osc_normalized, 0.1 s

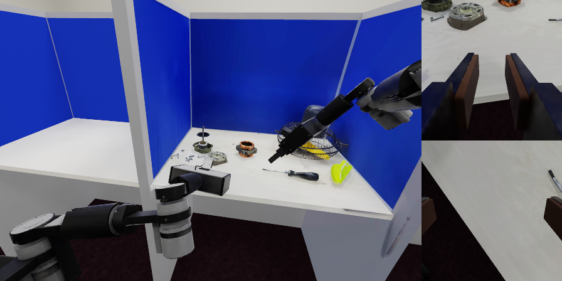R 705 -253 160, 41 38 -83, 68 -73 0, 74. L 665 -34 113, 84 -31 -44, -35 -94 0, 18. Base. Camera 123 -2 478, 91 -4 -42, -3 -100 3

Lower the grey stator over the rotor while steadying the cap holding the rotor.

[0.000, 0.000, 0.000, 0.000, 0.000, 0.000, -1.00, 0.000, 0.000, 0.000, 0.000, 0.000, 0.000, 0.55, 0.028, -0.015, 0.007]
